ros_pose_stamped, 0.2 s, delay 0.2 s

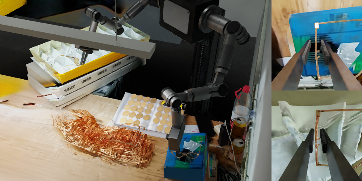R 546 -320 217, 43 3 -90, 90 6 43, 12. L 499 527 139, -7 8 -99, -81 -58 1, 21. Camera 1309 1298 1375, -46 -64 -62, -81 59 0
right_pose: {position: {x: 0.5455, y: -0.3204, z: 0.2172}, orientation: {x: 0.666, y: 0.712, z: 0.164, w: 0.150}}
right_gripper: {position: 0.0121}
left_pose: {position: {x: 0.4991, y: 0.5270, z: 0.1392}, orientation: {x: -0.888, y: 0.456, z: 0.050, w: 0.018}}
left_gripper: {position: 0.0214}

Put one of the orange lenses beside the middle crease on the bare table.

right_pose: {position: {x: 0.5242, y: -0.3240, z: 0.2618}, orientation: {x: 0.666, y: 0.712, z: 0.164, w: 0.150}}
right_gripper: {position: 0.0110}
left_pose: {position: {x: 0.4922, y: 0.5019, z: 0.1873}, orientation: {x: -0.874, y: 0.482, z: 0.047, w: 0.020}}
left_gripper: {position: 0.0536}
